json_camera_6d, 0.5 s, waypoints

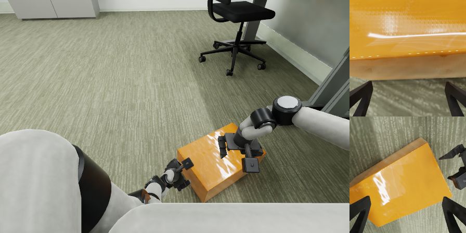R 215 142 622, -4 70 71, -100 -3 -3, 89. L 47 283 862, 55 19 82, 48 73 -49, 89. Base. Camera 918, 2 -71 -70
{"right": {"position": [0.215, 0.142, 0.622], "rotation": [-0.003, 0.711, -0.703, -0.999, -0.030, -0.026], "gripper": 0.089}, "left": {"position": [0.047, 0.283, 0.862], "rotation": [0.684, -0.661, -0.308, 0.482, 0.727, -0.490], "gripper": 0.089}, "base": [0.000, 0.000, 0.000]}

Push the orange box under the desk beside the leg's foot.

{"right": {"position": [0.216, 0.140, 0.622], "rotation": [0.001, 0.714, -0.700, -0.999, -0.024, -0.026], "gripper": 0.089}, "left": {"position": [0.064, 0.276, 0.872], "rotation": [0.674, -0.669, -0.315, 0.489, 0.722, -0.489], "gripper": 0.089}, "base": [0.000, 0.000, 0.000]}
